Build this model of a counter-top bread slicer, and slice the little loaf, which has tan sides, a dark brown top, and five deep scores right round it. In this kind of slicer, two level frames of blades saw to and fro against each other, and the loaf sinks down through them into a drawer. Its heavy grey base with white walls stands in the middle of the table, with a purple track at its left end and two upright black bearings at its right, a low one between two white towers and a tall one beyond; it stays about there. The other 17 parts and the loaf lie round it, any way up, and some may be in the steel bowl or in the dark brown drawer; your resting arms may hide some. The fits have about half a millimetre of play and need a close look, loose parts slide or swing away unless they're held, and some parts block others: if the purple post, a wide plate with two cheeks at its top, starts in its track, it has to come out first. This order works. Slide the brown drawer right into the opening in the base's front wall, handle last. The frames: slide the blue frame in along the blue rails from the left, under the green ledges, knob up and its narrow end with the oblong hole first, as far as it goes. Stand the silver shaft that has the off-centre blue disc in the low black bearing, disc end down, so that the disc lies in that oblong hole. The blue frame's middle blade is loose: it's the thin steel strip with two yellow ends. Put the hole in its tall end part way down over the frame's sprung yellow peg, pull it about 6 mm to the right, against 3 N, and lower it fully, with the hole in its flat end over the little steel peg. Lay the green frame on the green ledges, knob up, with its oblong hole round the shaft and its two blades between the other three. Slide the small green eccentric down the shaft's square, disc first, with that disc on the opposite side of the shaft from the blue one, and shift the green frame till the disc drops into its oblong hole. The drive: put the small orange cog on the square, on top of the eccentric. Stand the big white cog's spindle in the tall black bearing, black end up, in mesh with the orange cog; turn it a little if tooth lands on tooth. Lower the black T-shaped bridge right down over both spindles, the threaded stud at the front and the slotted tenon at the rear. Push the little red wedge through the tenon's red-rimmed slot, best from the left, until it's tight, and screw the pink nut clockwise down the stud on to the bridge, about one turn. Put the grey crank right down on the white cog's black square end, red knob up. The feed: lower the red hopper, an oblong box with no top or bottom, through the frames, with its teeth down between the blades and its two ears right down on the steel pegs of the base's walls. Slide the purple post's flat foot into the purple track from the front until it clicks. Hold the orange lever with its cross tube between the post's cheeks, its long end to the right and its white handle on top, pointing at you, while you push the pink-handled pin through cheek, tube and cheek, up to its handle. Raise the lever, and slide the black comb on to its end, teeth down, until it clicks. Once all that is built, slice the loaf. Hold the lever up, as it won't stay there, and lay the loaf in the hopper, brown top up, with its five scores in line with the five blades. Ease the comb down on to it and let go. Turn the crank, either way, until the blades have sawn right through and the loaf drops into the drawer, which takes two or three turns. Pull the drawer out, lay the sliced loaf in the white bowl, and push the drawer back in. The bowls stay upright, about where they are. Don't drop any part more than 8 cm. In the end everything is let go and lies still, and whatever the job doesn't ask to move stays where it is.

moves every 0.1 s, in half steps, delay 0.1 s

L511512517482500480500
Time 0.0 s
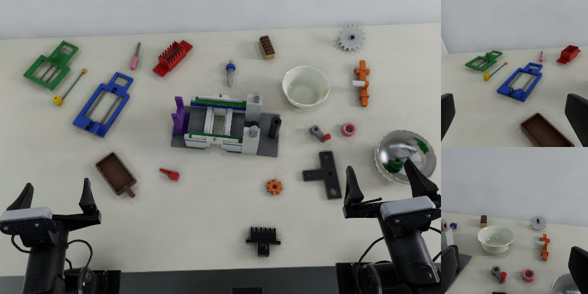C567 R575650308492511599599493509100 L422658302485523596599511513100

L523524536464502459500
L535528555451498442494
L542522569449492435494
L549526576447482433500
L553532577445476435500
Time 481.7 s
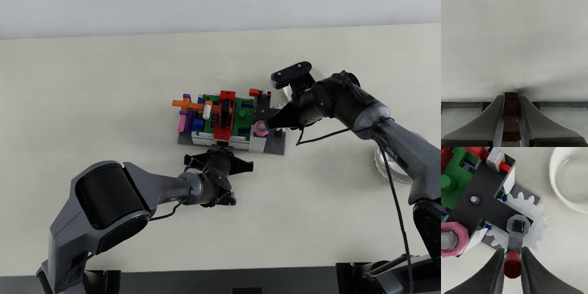C567 R540674346487594532592500538014 L503706337508577564401500512012

R486502499
R483500504
R478500505
R487500505
R490500506
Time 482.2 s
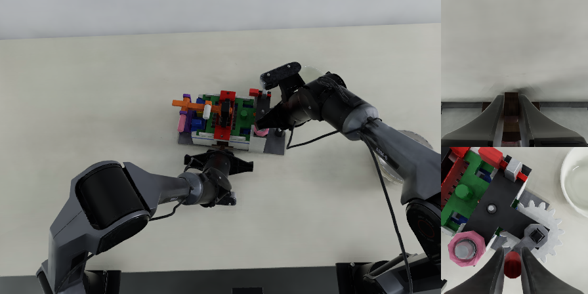C567 R536674347487593533592499538014 L503706337508577564401500512012

R492500508
R490500510
R489500512
R491500512
R494500509
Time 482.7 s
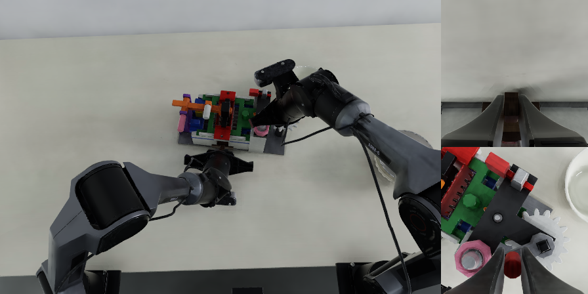C567 R533674349487594533592499538014 L503706337508577564401500512012

R499500504
hold
hold
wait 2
R502502500500500500514 L501498496
R502502500500500500511 L498498489
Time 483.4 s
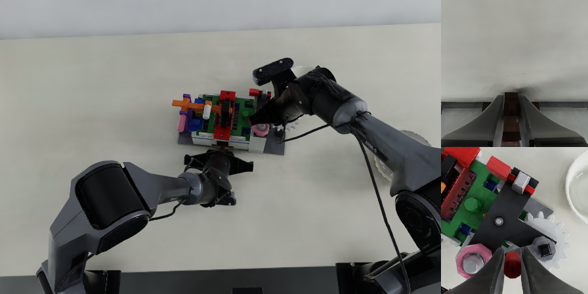C567 R533674349488594533592499538015 L503706337508577564401500512012

R502500500500500500508 L497498475
R502492502 L494500462
R502480500 L489500446
R502472498 L487500430
R504452491 L487500421
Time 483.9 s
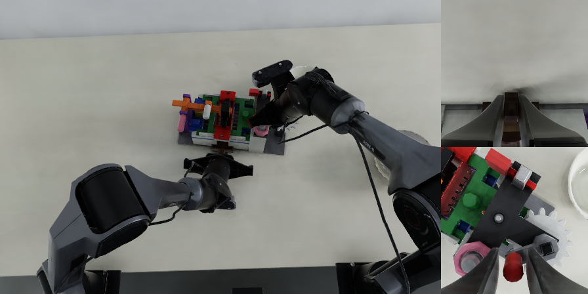C567 R533675348489594531592499538024 L502706333508576565401500512012

R507432485 L485500419
R504442491 L485500421
R500460498 L485500421
R471486473498514502507 L485500421
R443500444490528500507 L485500421496500499490
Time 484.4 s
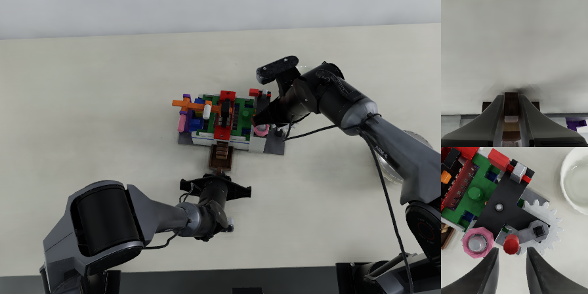C567 R534669345489595530593499537025 L501706320508575565401499512012

R413524430486540499511 L485500421
R400546431484544499508 L485500421
R394570440486548499513 L486500444
R391580447488548499509 L487500466
R389584453492548500505 L485498482
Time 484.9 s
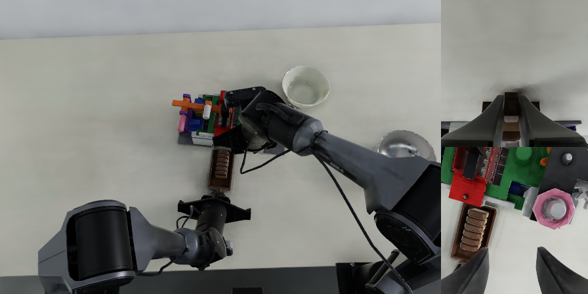C567 R515678330498598520599500511044 L500706308509576564401500513012

R389586457494548501500 L485498486
R426554475498532502500 L484498488
R462522494502516502500 L484498488
R486496509505504503500 L488498491
R493488515505502503500 L493500494
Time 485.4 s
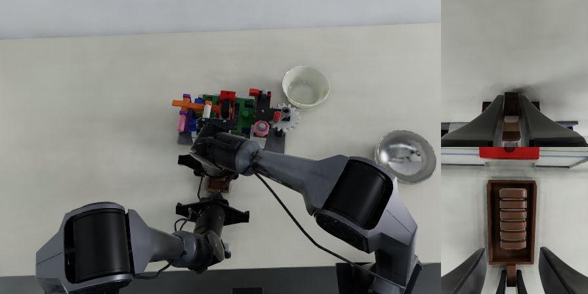C567 R500692321504599515599498487046 L499706307508576564401500513012

R493490513 L497500497
R495490511
R496494509
R499496506
R499496504
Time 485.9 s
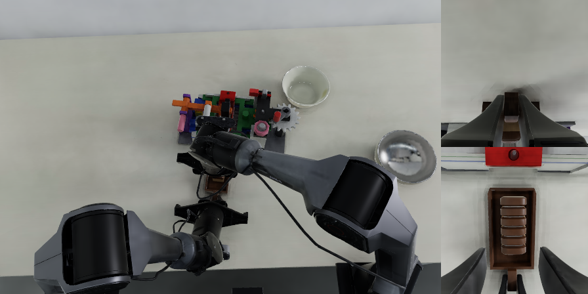C567 R499692322503599517599499487046 L498706306508576564401500513012

hold
hold
R502518509500498500506
R503532513500498500506
R503536515
R504540511500498498493
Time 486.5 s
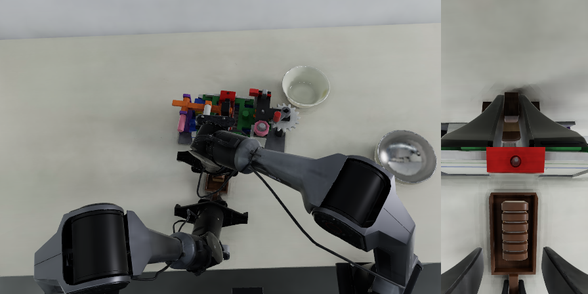C567 R499693324502598517599500487052 L498706306508576564401500513012

R505540505500498498493
R505536503
R506532501
R506530501
R506524499
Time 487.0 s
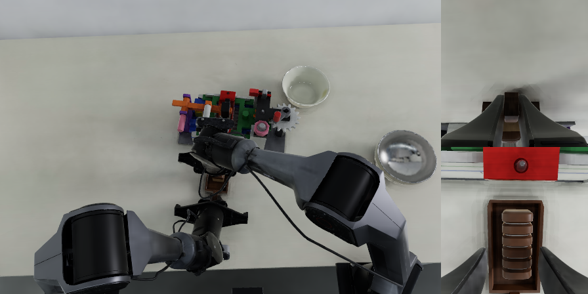C567 R499699325502598518599500488045 L498706306508576564401500512012

R506524499
R508524500
R508524500
R506520499
R506514499
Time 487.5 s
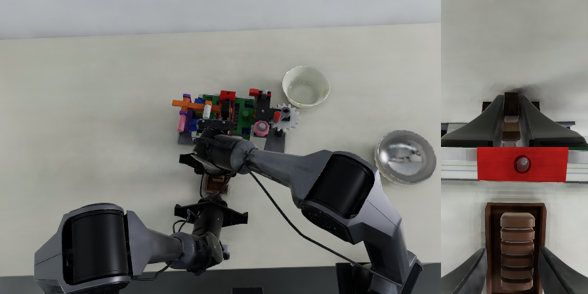C567 R499702326502598518599500488045 L498706306508576564401500512012

R507512497
R507510497
R507510497
R507510497
R505508497
R502504498
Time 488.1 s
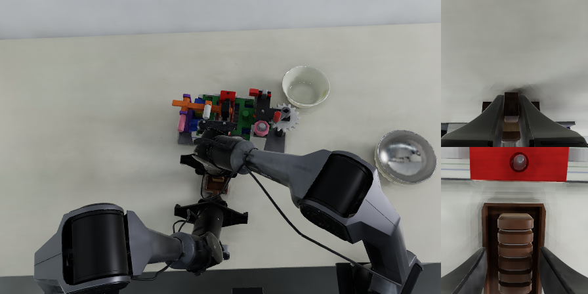C567 R500703326503598518599499488045 L498706306508576564401500512012

hold
hold
hold
R500502500498500500478
R500500500498500500478
R500500500500498500489
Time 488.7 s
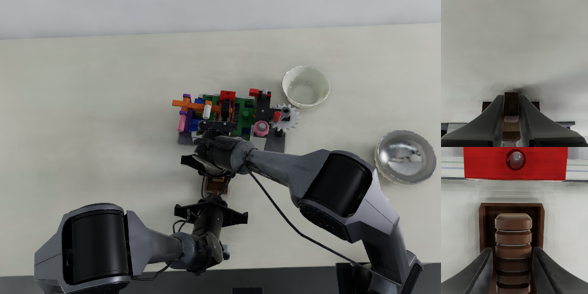C567 R500703326503598518599499488032 L498706306508576564401500512012

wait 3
R500490500500500500506
R500482500
R500462498
R498440500
R496446501
R496462501
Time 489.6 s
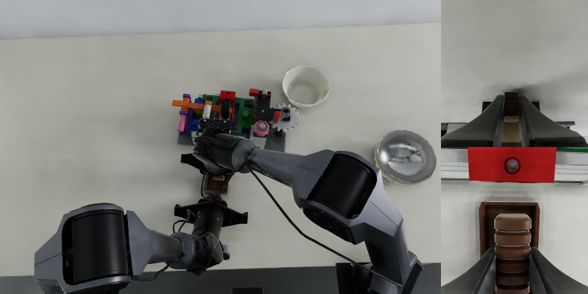C567 R500699326503598518599499488028 L498706306508576564401500512012

R498480500
R498486500
R498486500
R498486500
R498488500
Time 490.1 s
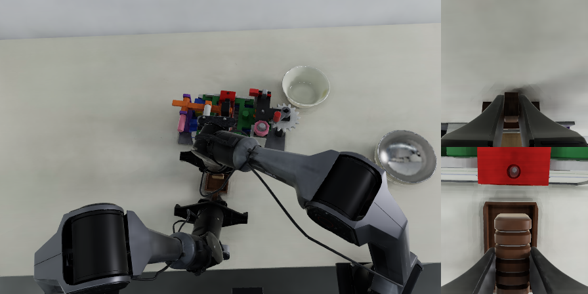C567 R500697326503598518599499488028 L498706306508576564401500512012

R498492502
R498496502
hold
hold
hold
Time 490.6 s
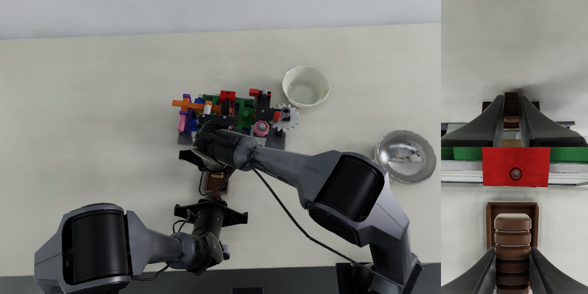C567 R500696326503598518599499488028 L498706306508576564401500512012

hold
R551474484500494500500
R599446469500490500500
R642442462500488500500
R656452463502486500500
R663472474502484500500
R667486486502484500500
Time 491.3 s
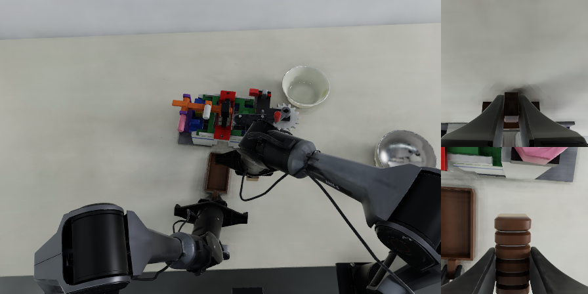C567 R524685320502598517600499494028 L498706306508576564401500512012

R661492521502484498500
R652492552502482498500
R622486596504480501500
R599482628504480501500
R562484655504482501500
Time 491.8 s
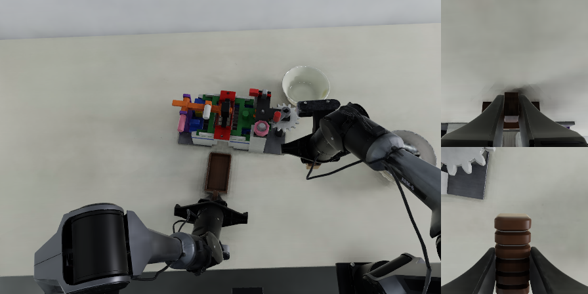C567 R555681329501598518600499504028 L498706306508576564401500512012

R544492665502482498500
R519510666500482498500
R503524664500484500500
R483540662498484500500
R471550660498484500500
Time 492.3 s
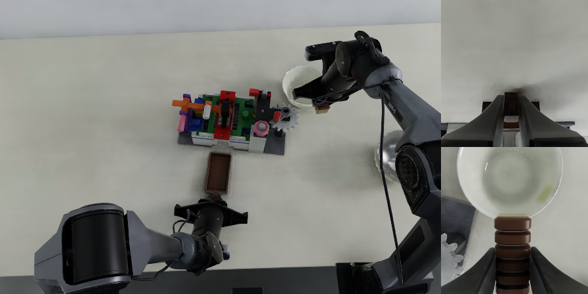C567 R561680364498598520599499515028 L498706306508576564401500512012

R476540601498490500500
R488526544
R494512507
R495506503
R496506501
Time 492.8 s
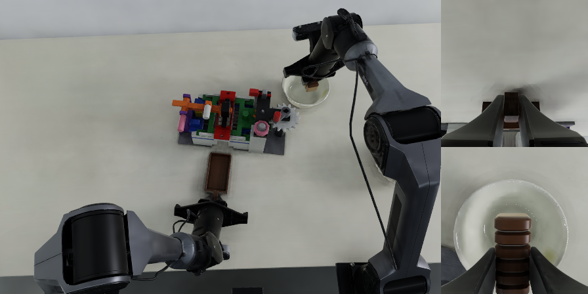C567 R558686380497598520598499521028 L498706306508576564401500512012

R496508501
R496508501
R498504502
hold
hold
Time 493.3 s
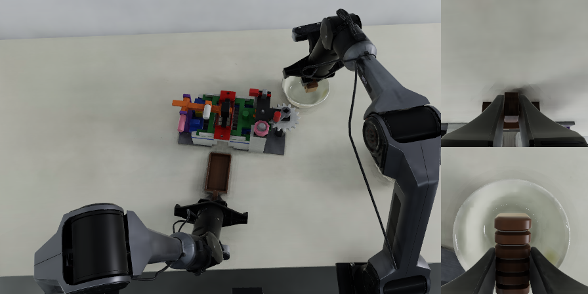C567 R558687380497598519598499521028 L498706306508576564401500512012

hold
R500522502
R500546502504498501500
R500562502 L502500511
R500564502 L502498519
R500554502504498501500 L504500521
R500542502 L507498524
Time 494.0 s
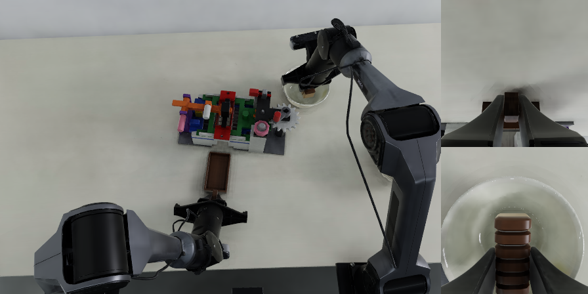C567 R558695381497598520598499521028 L498706307507576564401500511012

R500534502 L513498525
R500528500 L514500521
R500524498 L514502521
R500522498 L512502519
R500518498 L511504515
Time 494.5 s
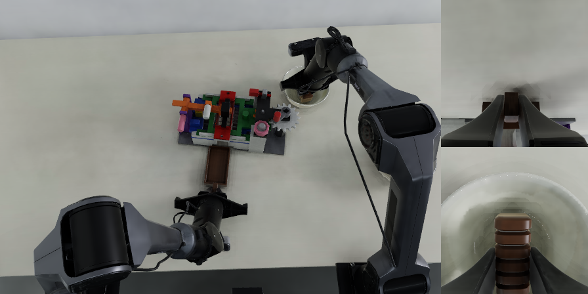C567 R558700381496598522598499522028 L498705311507576564401500511012

R500514498 L510504519
R500510498 L509502523
R501508496 L509500524
R503506497 L509500524
R501506496 L507500524
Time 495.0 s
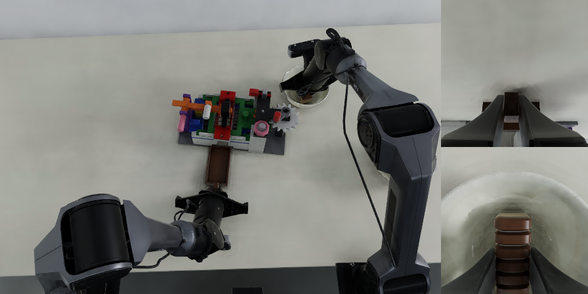C567 R558702381496598522598499522028 L499706311508577563401501511012

R500504498 L507498522
L507498522
L507498524
L507498524
L507498522
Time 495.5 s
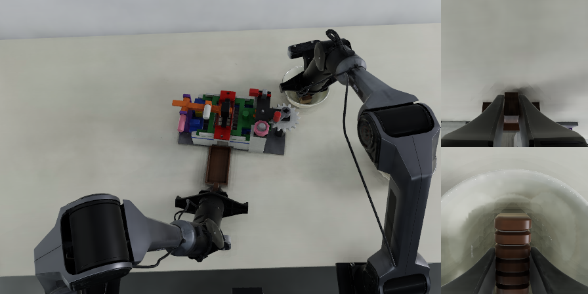C567 R558702381496597522598499522028 L499706311508578563401501511012

L507498522
L507498524
L507498524
L507498522
L507498522
L507498524
R500502498500500500514 L507498514
R500502498500500500509 L505496503
L506496493
R499494506 L505496485
R499482506 L503496488
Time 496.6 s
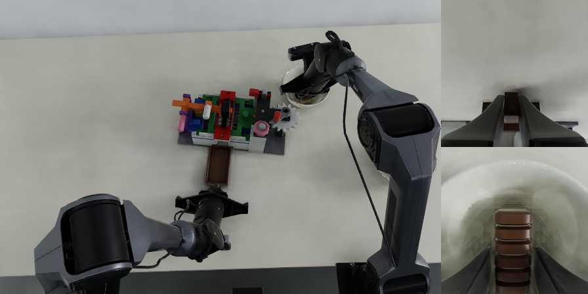C567 R558703380496598521598499522037 L499706311508577563401501511012

R499472506 L499498494
R499450506 L498500500
R499430504
R500414500
R500406498
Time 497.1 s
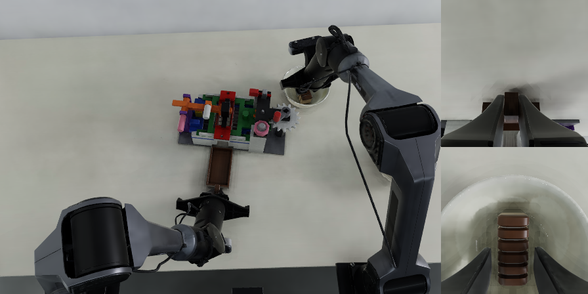C567 R558697381496597523598499522037 L499705310508577564401501512012

R501434496
R503462497
R484446453507480514506
R464414410516460530506
R450390383526446539510
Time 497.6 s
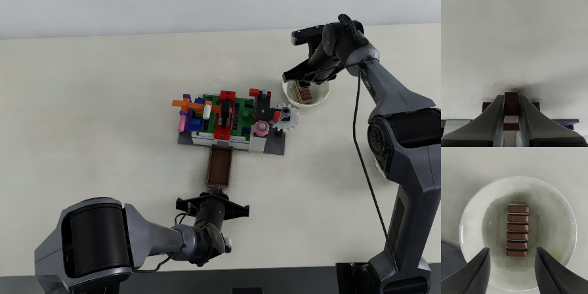C567 R556685376491597522596503528041 L499705310508576564401500512012

R446388382534444540507
R434412381539446537515
R424434379544448534512
R408464377546450531506
R396486379547452527500
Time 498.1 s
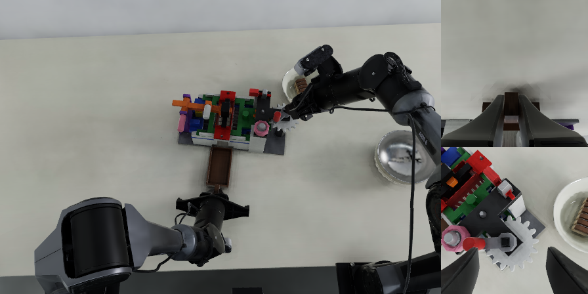C567 R542666350454583532575516564060 L499705310508576564401500512012

R387500381548454523500
R387504383547456519500
R427500424534472512500
R466494468519488506500
R492492498507500504500
